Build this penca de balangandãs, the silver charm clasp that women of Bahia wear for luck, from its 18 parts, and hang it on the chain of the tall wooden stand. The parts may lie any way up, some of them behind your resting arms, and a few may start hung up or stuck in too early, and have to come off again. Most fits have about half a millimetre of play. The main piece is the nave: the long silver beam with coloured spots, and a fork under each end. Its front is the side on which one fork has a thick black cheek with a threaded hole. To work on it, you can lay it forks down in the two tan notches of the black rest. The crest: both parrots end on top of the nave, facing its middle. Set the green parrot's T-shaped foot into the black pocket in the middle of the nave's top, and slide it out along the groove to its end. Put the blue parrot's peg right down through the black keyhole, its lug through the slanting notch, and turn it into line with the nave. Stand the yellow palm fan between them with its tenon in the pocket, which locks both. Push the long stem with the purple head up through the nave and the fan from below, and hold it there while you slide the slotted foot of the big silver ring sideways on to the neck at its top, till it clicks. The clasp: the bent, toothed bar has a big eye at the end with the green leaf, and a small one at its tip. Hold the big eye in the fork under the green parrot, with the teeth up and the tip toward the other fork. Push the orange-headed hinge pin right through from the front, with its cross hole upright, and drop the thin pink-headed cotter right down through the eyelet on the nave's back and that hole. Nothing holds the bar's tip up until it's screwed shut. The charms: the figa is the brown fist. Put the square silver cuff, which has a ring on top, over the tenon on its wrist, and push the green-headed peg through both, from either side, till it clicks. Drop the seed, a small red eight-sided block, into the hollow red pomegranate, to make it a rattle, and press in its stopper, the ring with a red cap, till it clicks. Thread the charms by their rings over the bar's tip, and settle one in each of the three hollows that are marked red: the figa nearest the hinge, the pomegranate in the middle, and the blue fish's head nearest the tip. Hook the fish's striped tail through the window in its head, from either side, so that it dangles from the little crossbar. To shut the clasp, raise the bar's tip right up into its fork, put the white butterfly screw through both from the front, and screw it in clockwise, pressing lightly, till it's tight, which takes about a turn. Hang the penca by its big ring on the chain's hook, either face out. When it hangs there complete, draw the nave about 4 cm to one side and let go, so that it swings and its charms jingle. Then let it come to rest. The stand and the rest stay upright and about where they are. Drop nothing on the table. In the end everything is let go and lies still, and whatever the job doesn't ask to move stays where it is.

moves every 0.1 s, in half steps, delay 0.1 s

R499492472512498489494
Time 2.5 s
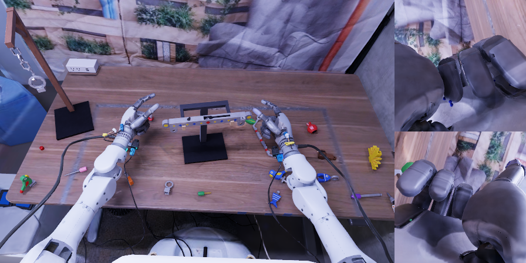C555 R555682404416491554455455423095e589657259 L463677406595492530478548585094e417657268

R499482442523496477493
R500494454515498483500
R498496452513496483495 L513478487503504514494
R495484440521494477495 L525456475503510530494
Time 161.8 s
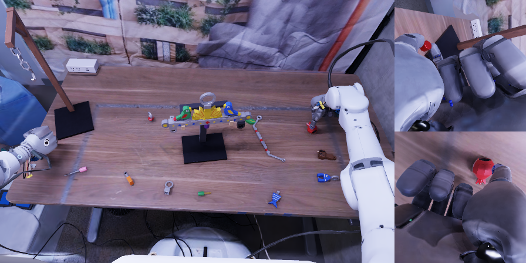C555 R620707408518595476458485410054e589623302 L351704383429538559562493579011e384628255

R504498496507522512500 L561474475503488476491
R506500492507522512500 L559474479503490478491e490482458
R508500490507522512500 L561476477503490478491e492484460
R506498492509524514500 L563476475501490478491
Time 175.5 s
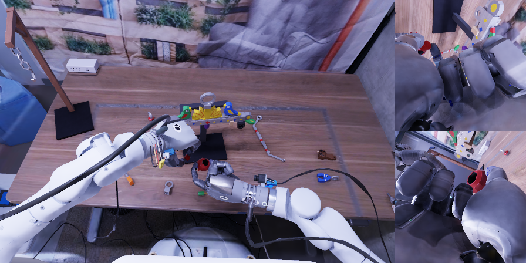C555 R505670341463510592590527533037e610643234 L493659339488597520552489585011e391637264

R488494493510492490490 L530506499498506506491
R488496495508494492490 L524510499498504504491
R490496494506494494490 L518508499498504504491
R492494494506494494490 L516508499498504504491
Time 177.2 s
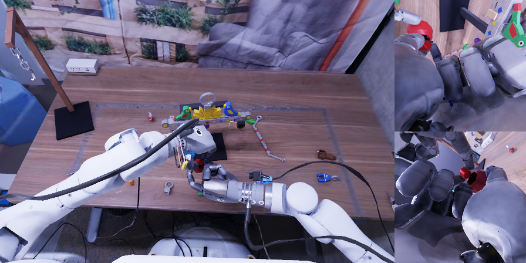C555 R502668339456507590589513543037e613640238 L502663338482596519557495582011e397638276

L498506500e492490502
hold
hold
hold
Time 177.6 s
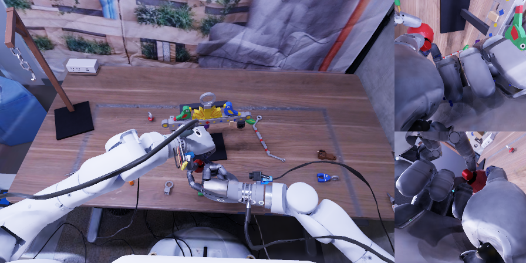C555 R502668339456507590589513543037e613640238 L501664338481596518557495582011e396638276

hold
L500500498500500500514
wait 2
L500502500498500500492
L500502500498500500491
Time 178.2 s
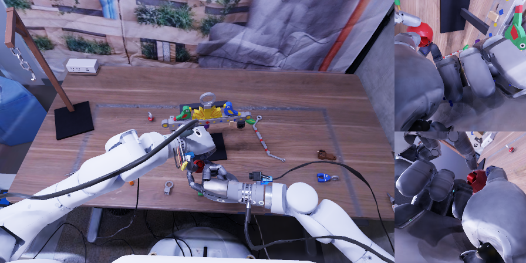C555 R502668339456507589589513543037e613640238 L501664338481596519557495582020e396637276

hold
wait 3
L498498500
hold
L496496502502500500508
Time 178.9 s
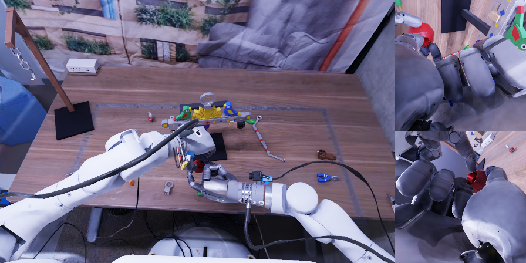C555 R502668339456507590589513543037e613640238 L501665338481597518557496582013e396637276

L496496502502500500508
L498488500
L500482498
L500462500e495476524
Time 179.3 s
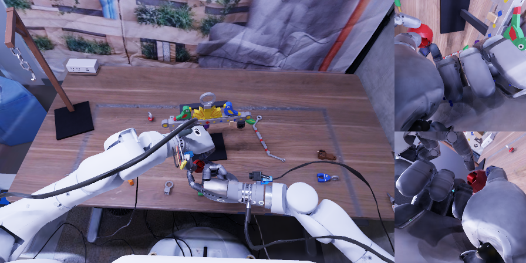C555 R502668339456507590589513543037e613640238 L501664338481597518557496582018e396636277

L502448502e494470534
L500462504
L500484502
hold
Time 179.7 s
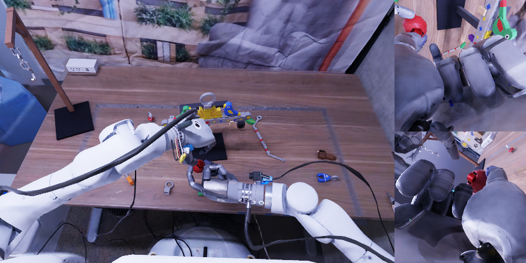C555 R502668339456507590589513543037e613640238 L501657339481596519557495582018e395633281

hold
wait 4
L498506494498500500507
L495514488498500500507
L493516488
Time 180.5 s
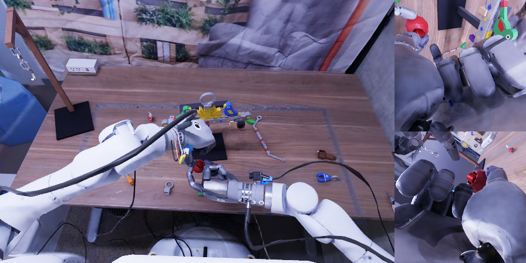C555 R502668339456507590589513543037e613640238 L501657338481597518557496582022e394633280

L493516488
L494512492e484484491
L494512490e484482491
L492514490
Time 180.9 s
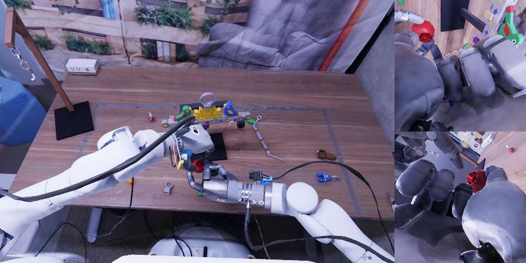C555 R502668339456507590589513543037e613640238 L500660336482597518557496582024e392632278

L493514488
L496510492
L498504498
hold
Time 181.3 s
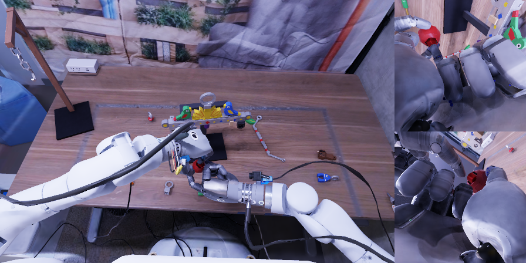C555 R502668339456507590589513543036e613640238 L499662334481597517558496582024e390630276

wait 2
L498502502
L498504502
L498506502
L498508502
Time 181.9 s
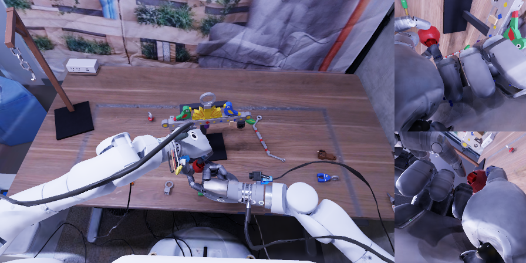C555 R502668339456507590589513543036e613640238 L499662334481597518557496582024e390630276

L500508500
L500508496
L502508496
L504508496
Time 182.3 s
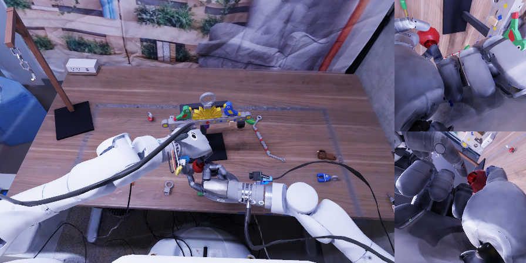C555 R502668339456507590589513543036e613640238 L499663335481597518557496582024e390631275

L506508494
L506510494
L506510494
R498496498 L504510494
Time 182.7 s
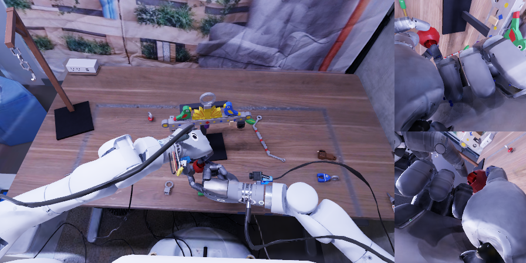C555 R502669340456507590590512543036e613640238 L499663335481596519557495582024e391631275

R496496498 L502510494
R496496498 L502512494
R496494498 L502512492
R496494498 L500510492
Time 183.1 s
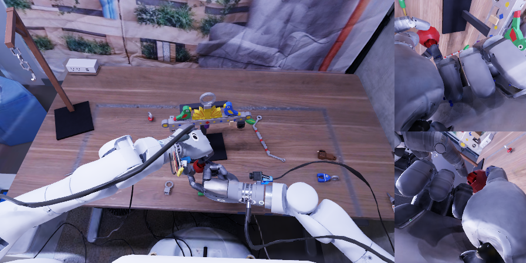C555 R502669340456508590590512542036e613640238 L500663335482596519557495582024e391631275

R496494498 L500510492
R496494498 L500510492
R496494498 L500510492
R496494498 L502510492
R498494498 L502508492
R498494498 L500508492
R496494498 L500510492
R498494498 L502510492
R498496498 L502510494
R498496498 L502510494
R498496498 L500510492
R498496498 L498504494
R498496498 L496498496
R498496498 L494494498
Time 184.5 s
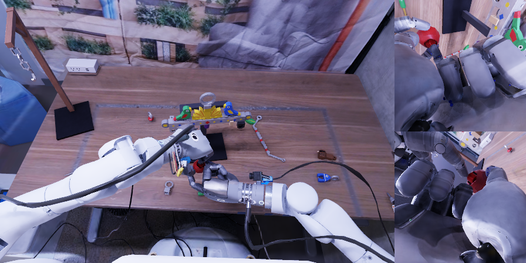C555 R502669340456507590590512543036e613640238 L499663335482597519557495582024e391631275

L494492500
L492496504
R502506502 L490502506
R504508502 L488506509
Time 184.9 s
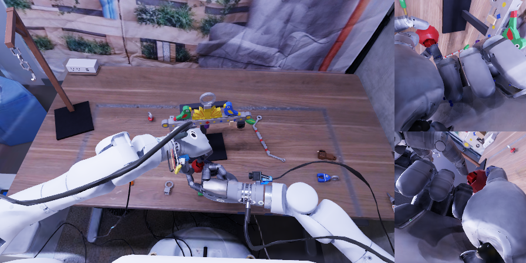C555 R501667339455506589589513543036e613640238 L499661335482597518558495582024e390630275

R506510504 L488508507
R508512506 L490512502
R508512506 L492514502
R506510504 L496512500
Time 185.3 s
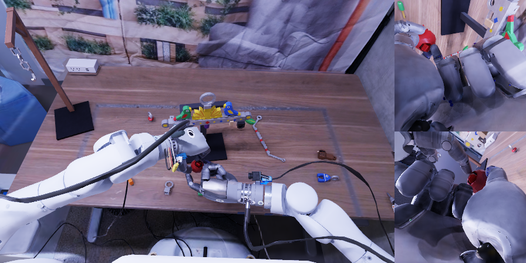C555 R501667339455506589589513544036e613641238 L497662336482597518557495582024e389629275

R504506504 L496508500
R502504502 L498506498
L498504498
L500504498
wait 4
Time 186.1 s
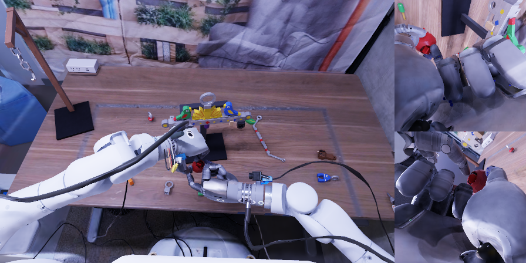C555 R502668339456507590589513543036e613641238 L497664336481597518557496582024e389629274

L502492496502500504500
L502482492502500508500
L513482487
L524484491
L524494489
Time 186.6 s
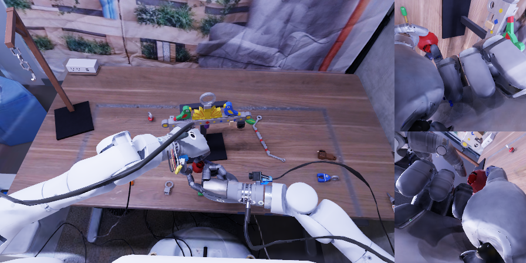C555 R502668339456507590589513543036e613641238 L497662335477596518557498582024e391630277

L520496491
L516500493e505498512
L514500495e505496514
L510506498
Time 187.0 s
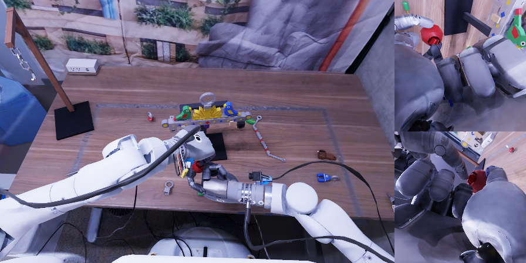C555 R502668339456507590589513543036e613641238 L500663333478596518557498582024e393632278

L508510500
L502508500
L496502502
L494500502
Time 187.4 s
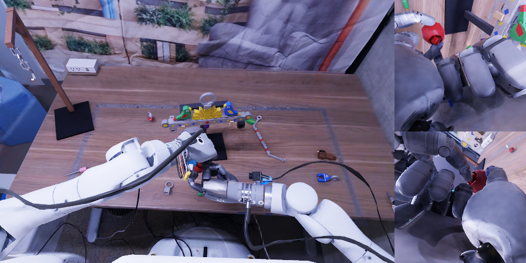C555 R502668339456507590589513543036e613641238 L501664333478596519558497582024e393632279

L492500504
L490500506e488480505
L488498507e488478505
L488498509
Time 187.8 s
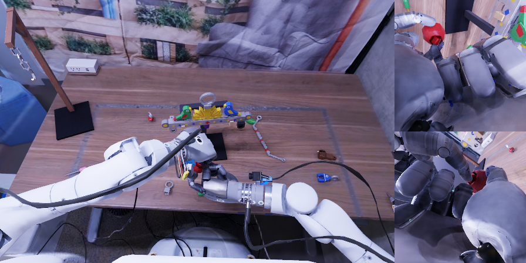C555 R502668339456507589589513543036e613641238 L501664333479596519558497581024e392631278

L486498511
L486498511
L485498513
L485498513
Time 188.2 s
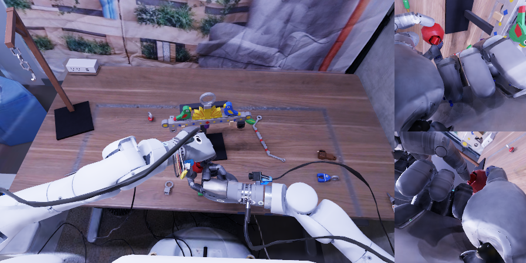C555 R502668339456507589589513543036e613641238 L501663333480596519559497581024e391629279

L483500513
L485502513
L494498506
L500496502
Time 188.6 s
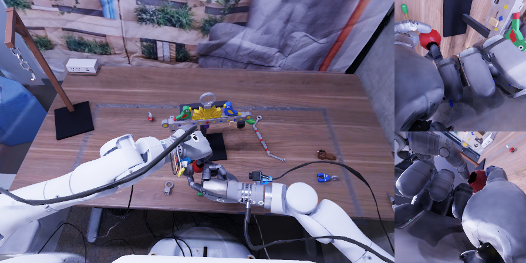C555 R502668339456507590589513543036e613641238 L498663334478596519558497582024e390627278

L500496502
L500496502
hold
hold
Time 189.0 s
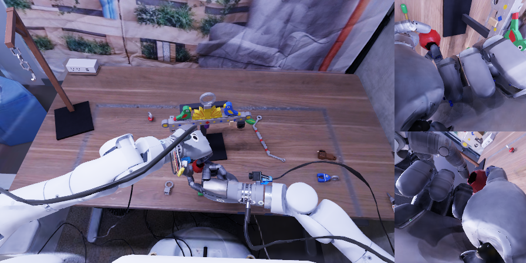C555 R502668339456507590589513543036e613641238 L498663334478596519557497582024e390627278

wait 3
L500484500
L500466500
L486470503504492496500
L472484501508484490500
L452520494505474488500
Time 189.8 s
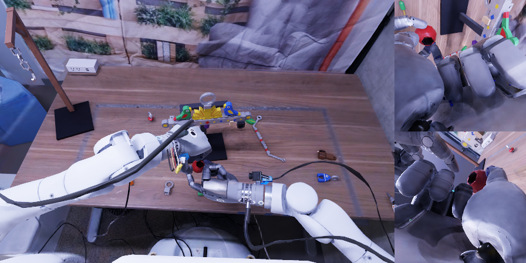C555 R502668339456507590589513543036e613641238 L497658334480596519554494584024e388625277

L440546493503468486500
L453548486500478492500
L454552496500480494506e485494433
L453548516503476488506e491508430
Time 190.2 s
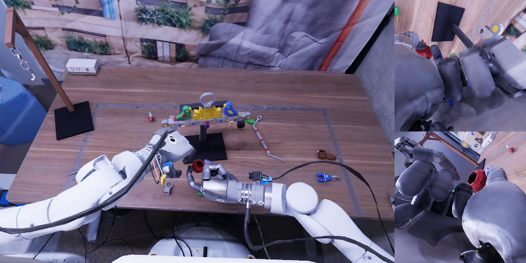C555 R502668339456507590589513543036e613641238 L488663335486597521538486591025e381619263

L453548516499476488500
L455548522498478490505
L456544538502478490500e510534456
L452544546501476488500e516548453
